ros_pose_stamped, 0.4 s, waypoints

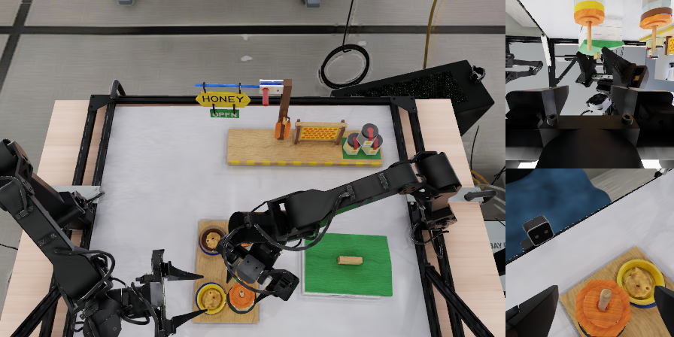R -196 20 149, -57 41 -71, 58 81 0, 67. L -215 106 208, 16 -95 -27, 99 16 1, 60. Camera -314 8 1000, 43 -1 -90, 0 -100 1
right_pose: {position: {x: -0.1962, y: 0.0205, z: 0.1494}, orientation: {x: -0.284, y: -0.881, z: -0.115, w: 0.361}}
right_gripper: {position: 0.0674}
left_pose: {position: {x: -0.2152, y: 0.1063, z: 0.2080}, orientation: {x: 0.517, y: 0.604, z: -0.390, w: 0.464}}
left_gripper: {position: 0.0595}

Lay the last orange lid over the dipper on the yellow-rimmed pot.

right_pose: {position: {x: -0.1586, y: -0.0069, z: 0.2019}, orientation: {x: -0.283, y: -0.881, z: -0.116, w: 0.362}}
right_gripper: {position: 0.0683}
left_pose: {position: {x: -0.2153, y: 0.1062, z: 0.2080}, orientation: {x: 0.517, y: 0.604, z: -0.391, w: 0.464}}
left_gripper: {position: 0.0602}
